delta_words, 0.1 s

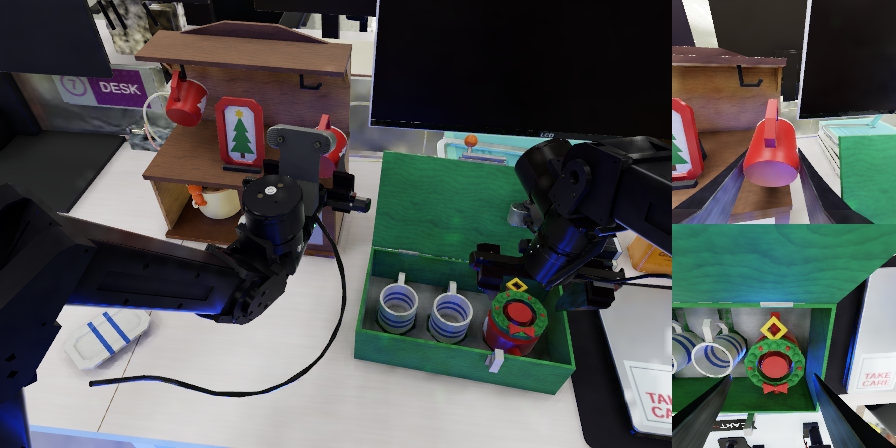R 246 502 342, 2 99 13, 98 1 -19, 82. L -20 409 515, 27 -1 96, 96 -1 -27, 54. Camera 607, 0 72 69, 100 0 0

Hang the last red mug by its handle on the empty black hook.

R right 0 open 1 L right 2 up 13 away 11 tipaway 4 cw 1 tipright 1 close 11
